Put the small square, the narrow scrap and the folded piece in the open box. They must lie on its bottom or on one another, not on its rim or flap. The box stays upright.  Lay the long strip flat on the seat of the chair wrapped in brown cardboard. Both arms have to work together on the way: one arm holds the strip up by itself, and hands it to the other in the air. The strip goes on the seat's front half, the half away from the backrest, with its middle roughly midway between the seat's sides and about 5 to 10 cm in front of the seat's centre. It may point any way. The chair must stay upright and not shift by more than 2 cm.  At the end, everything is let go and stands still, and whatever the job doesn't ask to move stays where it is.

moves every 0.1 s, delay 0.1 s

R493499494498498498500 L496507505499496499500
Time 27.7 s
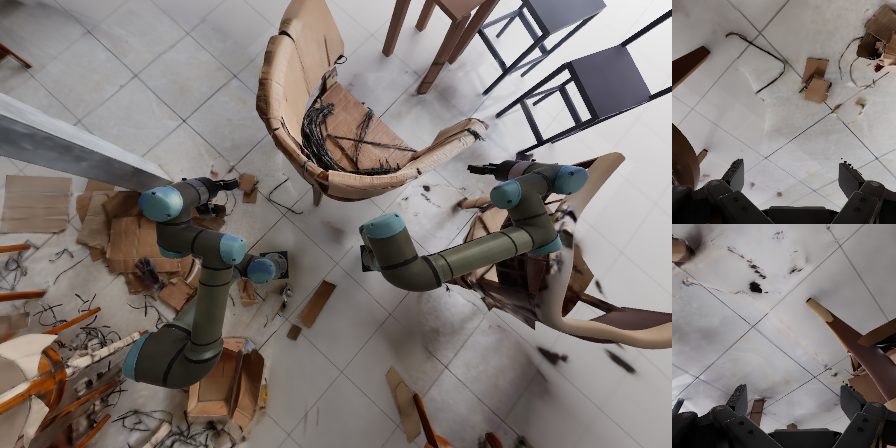C584 R654685330494587548400498492088 L398683310496588547400499495087

R485497488496495495500 L492515510498491497500
R467494471491489490500 L481534522496480494500
R454492460487485486500 L474546529494473492500
R443491449484481483500 L467559535493467490500
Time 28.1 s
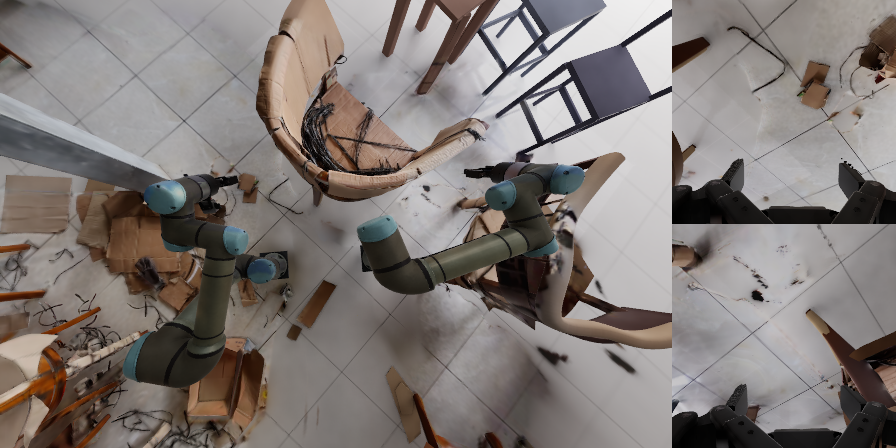C584 R647684324497591542401505484088 L394690315494590544402503480087

R441491447483480482500 L465562535493466489500
R440491445483478483500 L464567533494466489500
R440492445483478483500 L464568531494467490500
R440493444483477484500 L465569528495468491500
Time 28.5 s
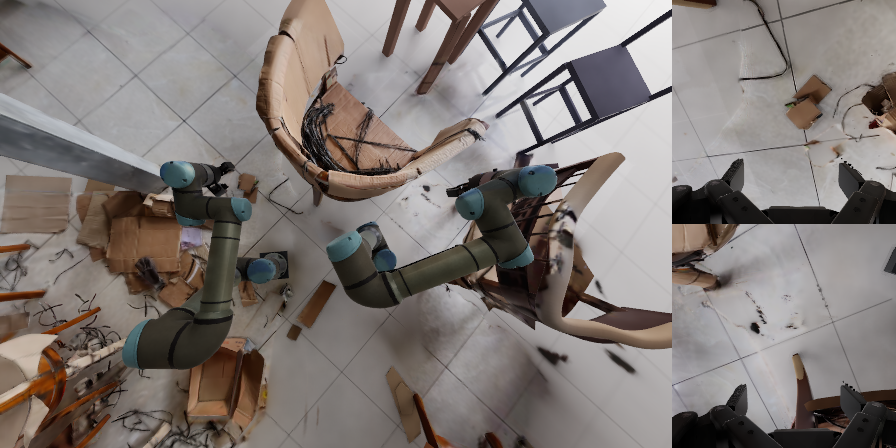C584 R626681305510597522412519457088 L381713327490594532420511441087

R440494444483476485500 L465569526495468491500
R439495446484473486500 L466571523495469491500
R438497448484471487500 L467572521495470491500
R436502451485465488500 L468573519496471492500
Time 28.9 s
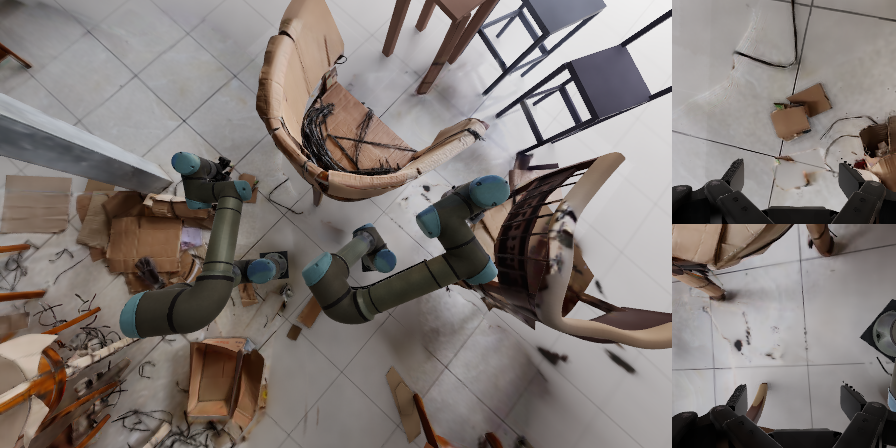C584 R606679287522597508430522432088 L370735335489597523447514417087

R436506454485461489500 L468573517496472493500
R437511460486455491500 L469575514495472493500
R439514466487453493500 L470575512495473493500
R444518475488449497500 L471577509495473494500
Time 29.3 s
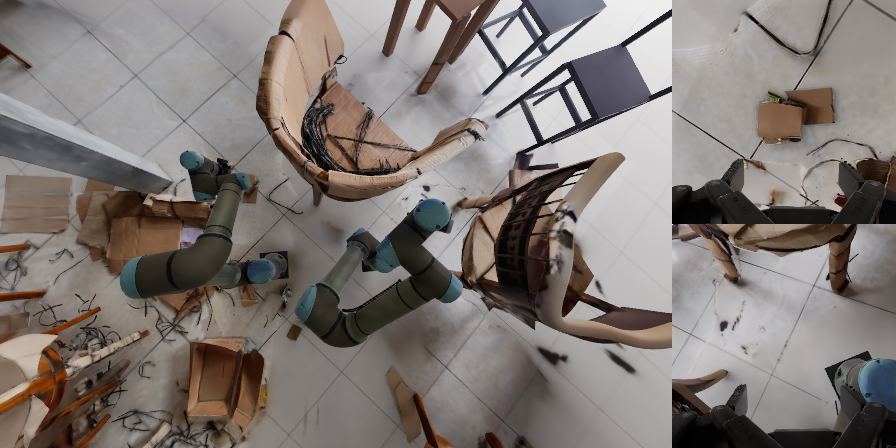C584 R581682269533594504480511403088 L357765342492599513485512402087

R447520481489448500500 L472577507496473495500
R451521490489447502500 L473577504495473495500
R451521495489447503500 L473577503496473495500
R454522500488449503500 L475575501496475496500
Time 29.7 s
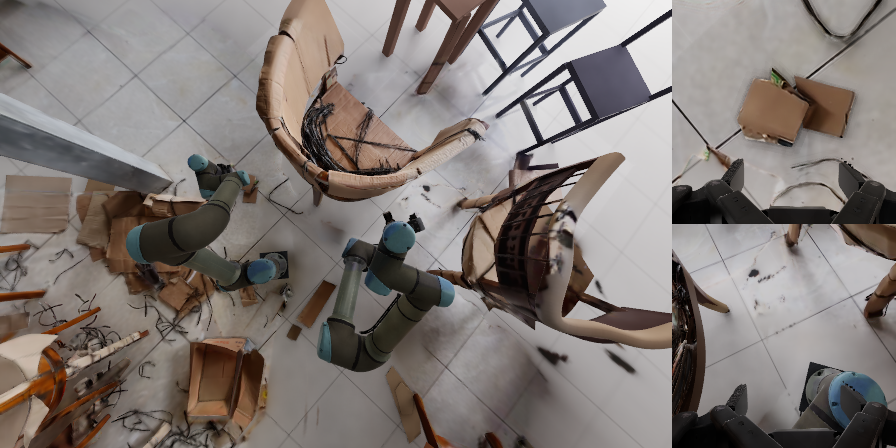C584 R562689263528595512544498410088 L347793344496600505519506402087

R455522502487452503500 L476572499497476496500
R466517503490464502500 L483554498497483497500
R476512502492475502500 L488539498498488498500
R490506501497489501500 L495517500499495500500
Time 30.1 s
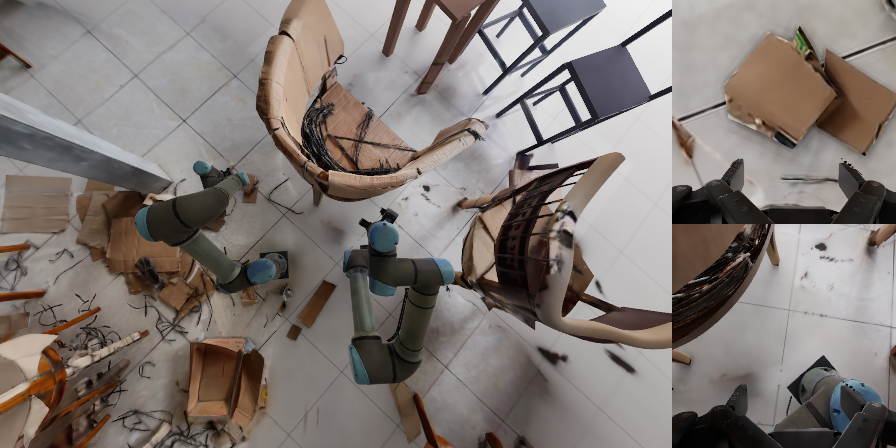C584 R547696264519598511584490447088 L340816344500600500544500410087

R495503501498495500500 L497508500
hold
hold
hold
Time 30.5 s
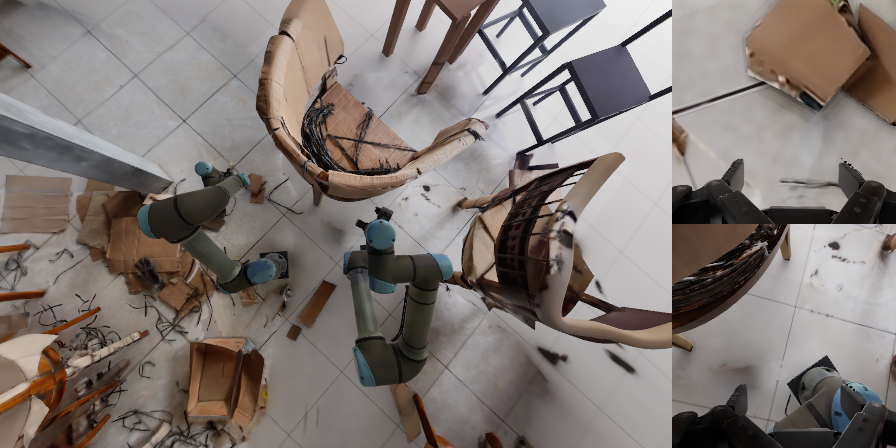C584 R545697264518598510588489453088 L339819344500600500547500412087

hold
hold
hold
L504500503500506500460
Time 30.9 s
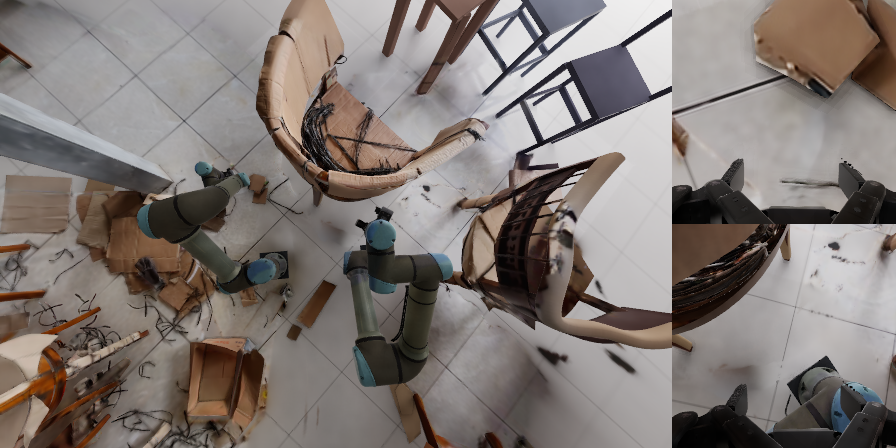C584 R545697264518598510588489453088 L339819344500600500547500412087

L507500506500512500460
L516500514500527500460
L521501519500538500476
L528501524499547500491
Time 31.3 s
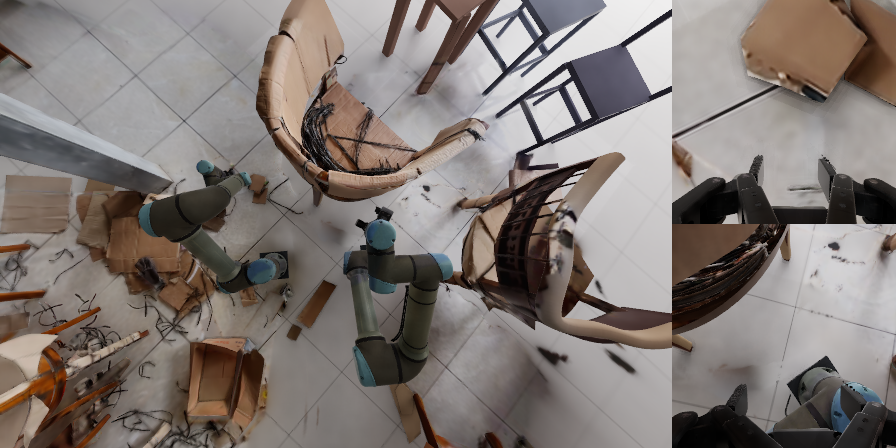C584 R545697264518598510588489453088 L342819347500600500528500404050

L529501524499549500500
L531501524499550500500
L530502523500550499500
L531502523500550499500
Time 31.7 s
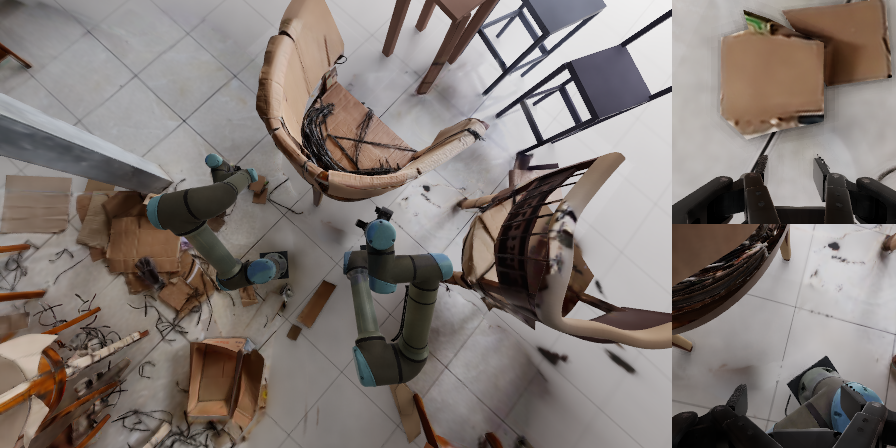C584 R545697264518598510588489453088 L352819355500600500468499405045

L532501522500550499500
L533501522500550500500
L534501521500550500500
L534501520500550500500
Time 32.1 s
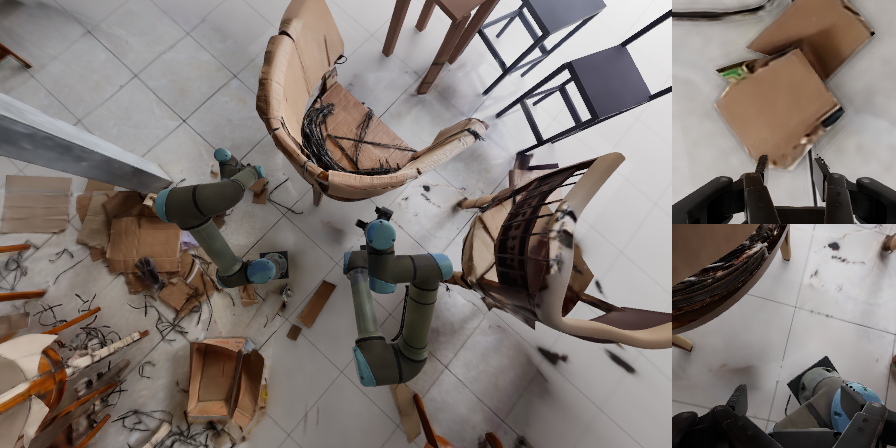C584 R545697264518598510588489453088 L363820364500600500418500442045

L535501519500551500500
L534501518500549500500
L533502517500547500500
L525501512500535500500
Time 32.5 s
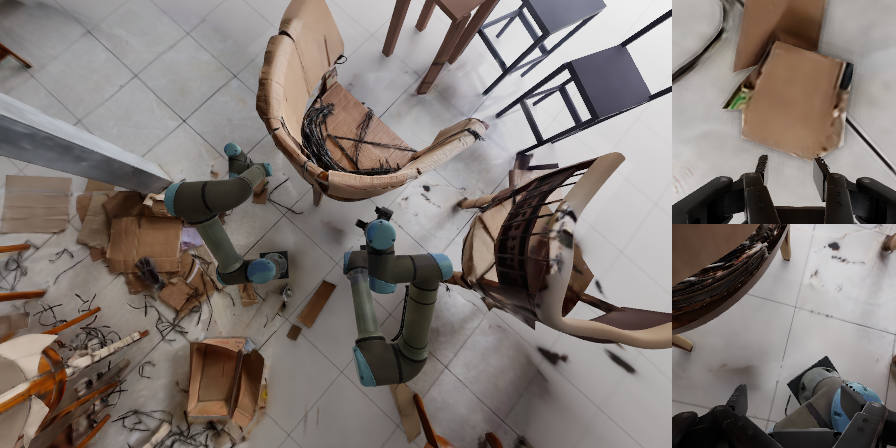C584 R545697264518598510588489453088 L375820371500600500400500501045

L518501509500525500500
L508500504500511500500
L504500502499505500500
hold
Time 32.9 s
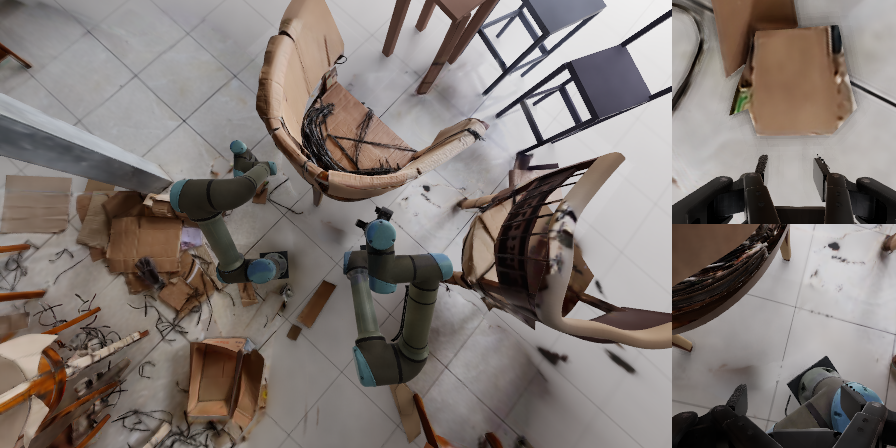C584 R545697264518598510588489453088 L381820374500600500404500529045

hold
hold
hold
L501506498
L501512498
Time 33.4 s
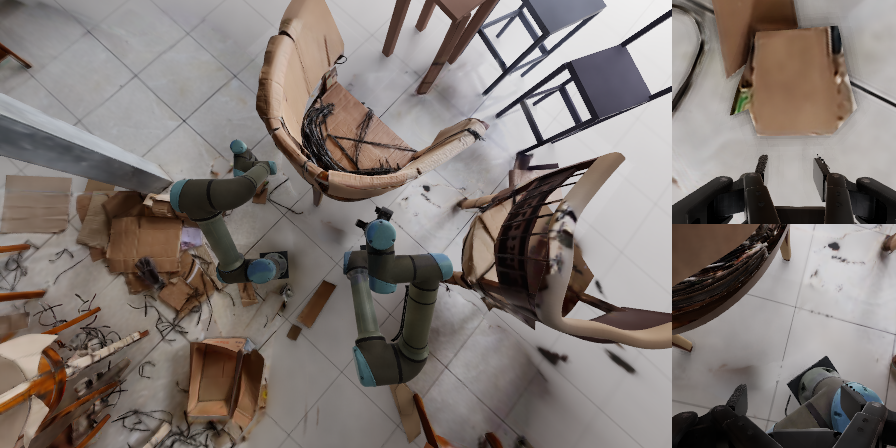C584 R545697264518598510588489453088 L381820374500600499404500530045

L500520496
L499524495500499500500
L498521492
L497515491
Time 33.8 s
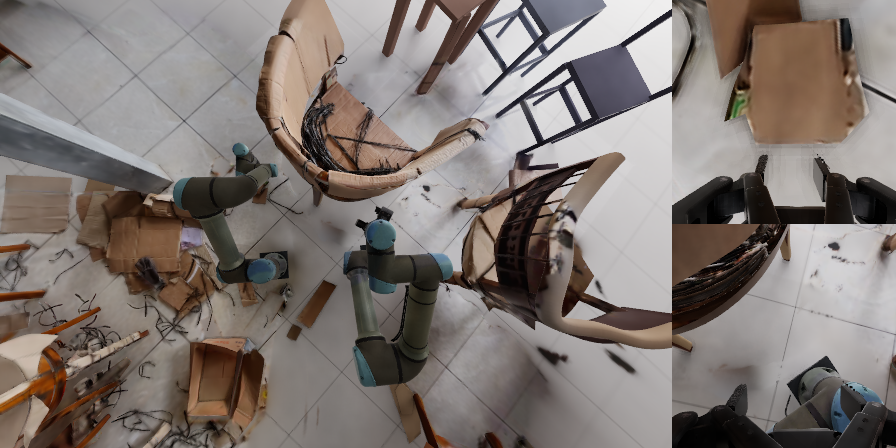C584 R545697264518598510588489453088 L381826373500600499404500530045

L497507486500502500500
L497503482500504500500
L497500478500506500500
L496498479501507500500
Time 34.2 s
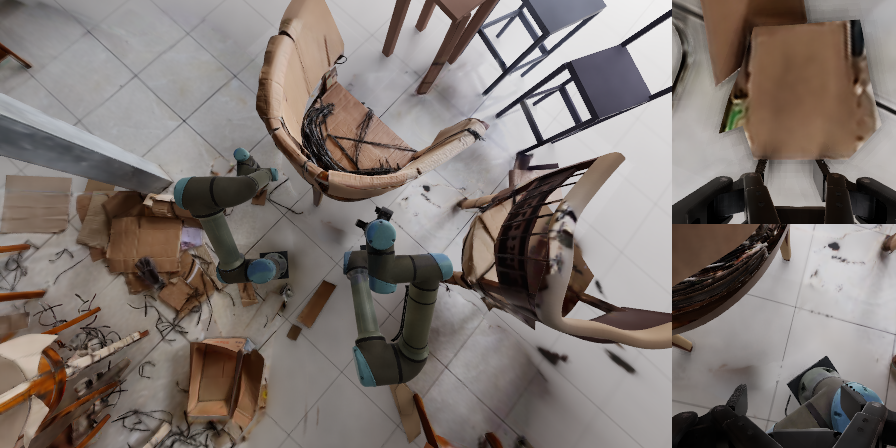C584 R545697264518598510588489453088 L381830367500600499405500532045

L496498478501508500500
L496498477501509500500
L496497477500510500500
L496498477500511500500
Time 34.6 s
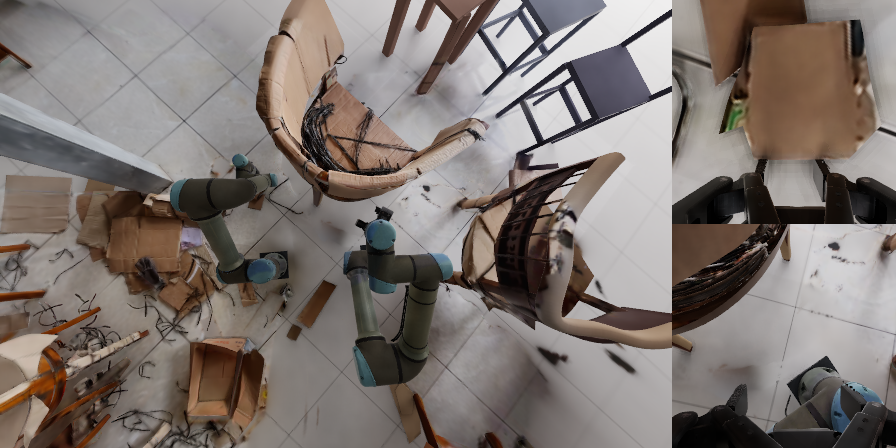C584 R545697264518598510588489453088 L379830358500600500409500541045

L495498478500511500500
L494498478501510500500
L493498478501510500500
L493498478500510500500
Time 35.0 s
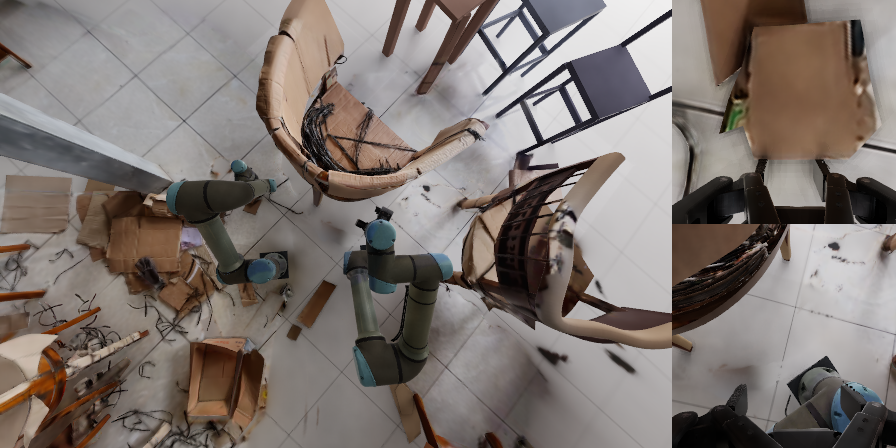C584 R545697264518598510588489453088 L378830350500600500415500553045

L493498479500511500500
L492498480500510500500
L494492484501508500500
L495486489500506500500
